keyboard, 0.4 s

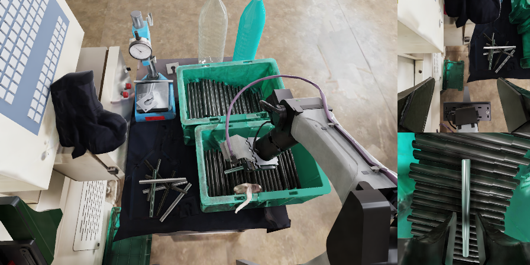R 141 622 199, -51 85 -16, -27 2 96, 26. L -246 337 35, -4 59 81, 100 0 4, 87. Camera 706, 0 90 44, 100 0 0

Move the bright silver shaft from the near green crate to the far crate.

R> r4 w1 x26
